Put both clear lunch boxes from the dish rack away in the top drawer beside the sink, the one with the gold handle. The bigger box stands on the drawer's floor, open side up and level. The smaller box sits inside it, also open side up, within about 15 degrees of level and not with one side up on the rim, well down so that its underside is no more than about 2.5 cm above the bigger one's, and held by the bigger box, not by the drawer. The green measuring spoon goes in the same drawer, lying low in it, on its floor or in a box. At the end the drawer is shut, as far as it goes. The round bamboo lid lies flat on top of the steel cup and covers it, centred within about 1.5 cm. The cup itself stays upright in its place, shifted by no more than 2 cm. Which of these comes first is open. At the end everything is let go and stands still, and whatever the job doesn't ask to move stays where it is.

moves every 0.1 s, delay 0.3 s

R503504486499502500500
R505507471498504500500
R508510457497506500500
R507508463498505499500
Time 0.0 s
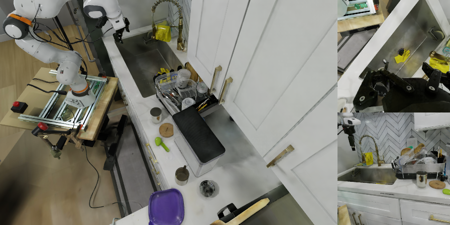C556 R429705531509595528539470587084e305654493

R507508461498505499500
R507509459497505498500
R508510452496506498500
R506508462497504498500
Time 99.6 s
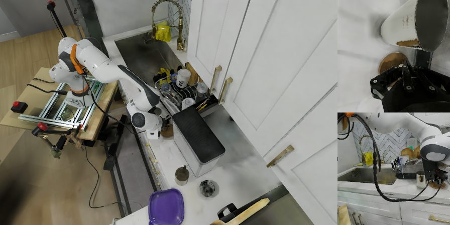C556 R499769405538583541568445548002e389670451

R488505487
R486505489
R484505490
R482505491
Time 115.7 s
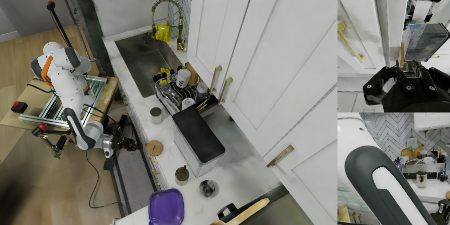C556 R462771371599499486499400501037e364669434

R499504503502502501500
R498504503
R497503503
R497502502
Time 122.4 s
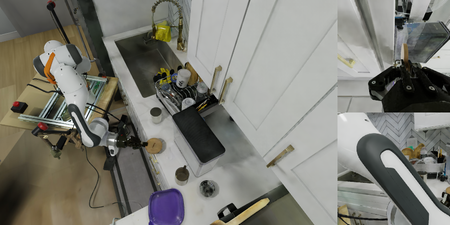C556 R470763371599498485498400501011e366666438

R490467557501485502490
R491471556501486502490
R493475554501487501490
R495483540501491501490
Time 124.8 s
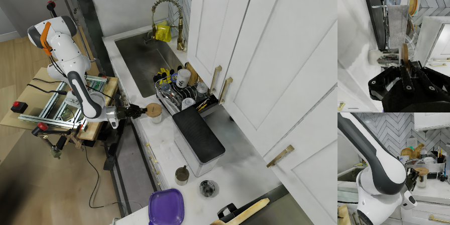C556 R468745417600500510500400498011e359649467

R508503496
R508503496
R507503496
R506503496
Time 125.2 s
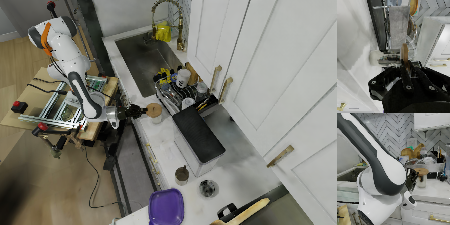C556 R469746417600500510500400498011e359649466

R503503496
R501502496
R499501497
R498500499
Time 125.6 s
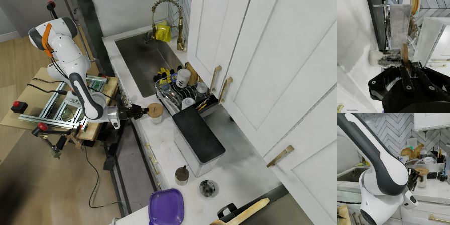C556 R471746417599499510499400499011e360650465

hold
hold
R499499502
R499499502
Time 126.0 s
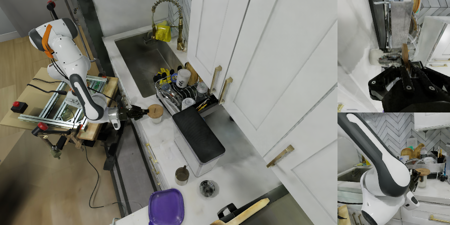C556 R471747416600499510499400499011e360650464

R499499501
R499499501
R499499501
R499499501
R499499501
R499499501
R499499501
R499499501
R499499501
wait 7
R500500500500500500522
R500500500500500500522
R500500500500500500521
R500500500500500500513
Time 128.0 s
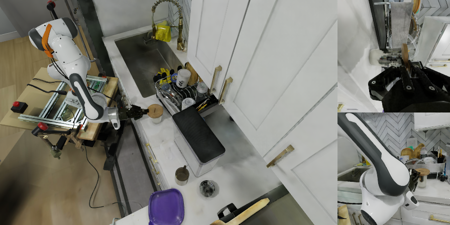C556 R470747416600500510500400500011e360650465

hold
hold
hold
hold
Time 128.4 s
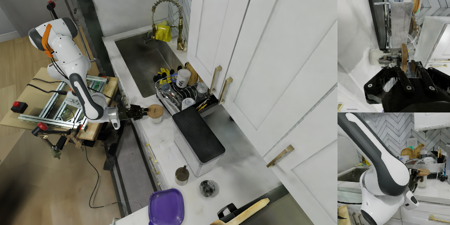C556 R470746416600500510500400500032e360650465

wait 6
R492500499
R484500499
R474493497
R466485497
R461473497
R459464498
R469469501
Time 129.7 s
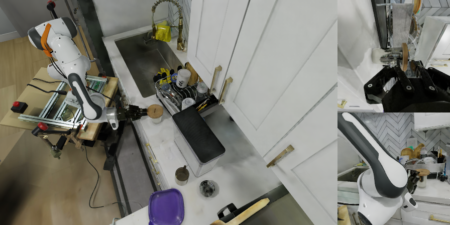C556 R466747415600501509501400500032e358649467

R481477504
R490487506
R496493506
R497497503
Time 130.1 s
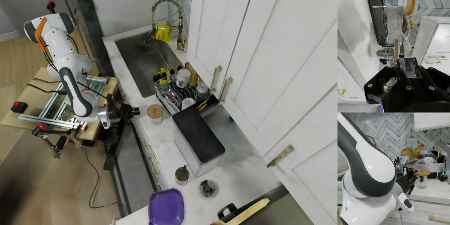C556 R457739413600501508501400501032e354647473

R498497502
R498497501
R498498499
R499499499
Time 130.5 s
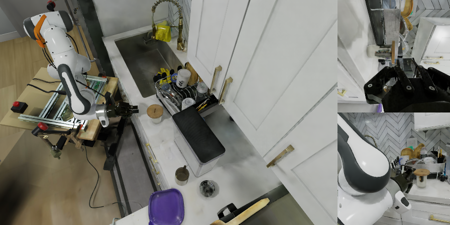C556 R456738415600501509501400500032e352646476

hold
hold
hold
hold
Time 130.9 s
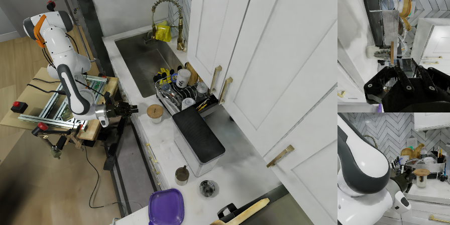C556 R455738415600500510500400500032e352646476

hold
hold
hold
hold
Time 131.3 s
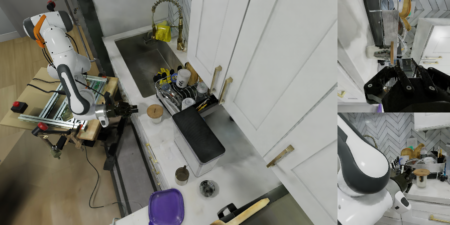C556 R455738415600500510500400500032e352646476

hold
hold
hold
hold
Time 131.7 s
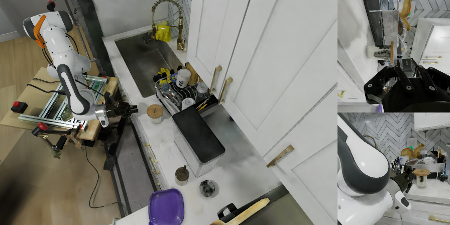C556 R455738415600500510500400500032e352646476

hold
hold
hold
hold
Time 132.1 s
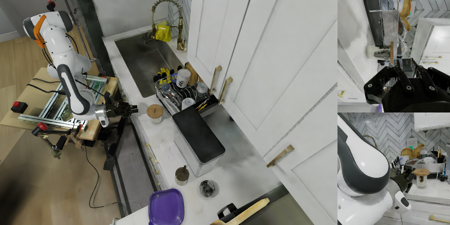C556 R455738415600500510500400500032e352646476

done
